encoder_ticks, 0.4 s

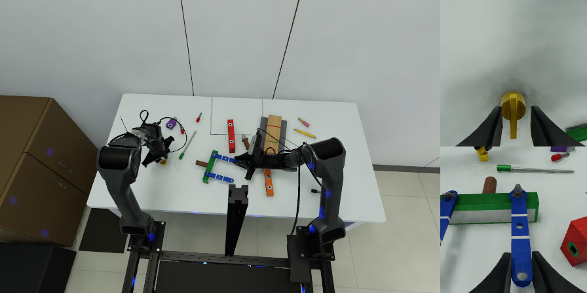R joints 20 119 -42 -63 -55 16, 304 -23 48, 22 86 -46, 97 -26 -1, 18. L joints -1 104 -55 1 43 -57, 306 299 38, 1 -1 -100, 80 -60 1, 24. Camera -179 21 1016, 49 3 -87, 4 -100 -1
2277,3407,1566,1328,1420,2228,18,2032,3227,1423,2057,2541,1404,24

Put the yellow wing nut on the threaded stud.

2277,3407,1566,1328,1420,2228,0,2031,3229,1430,2061,2536,1402,14
